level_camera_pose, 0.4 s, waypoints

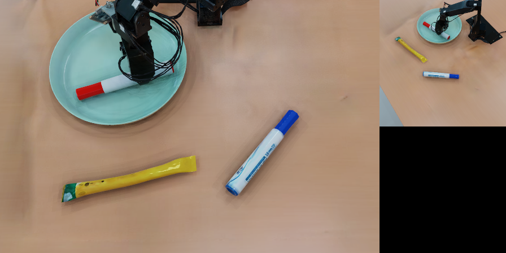R -80 375 235, -9 99 -10, -34 6 94, 30. Camera 396, -3 93 38, 100 4 0
R480594309491599490466506594030

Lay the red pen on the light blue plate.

R480580308485598483465511593030
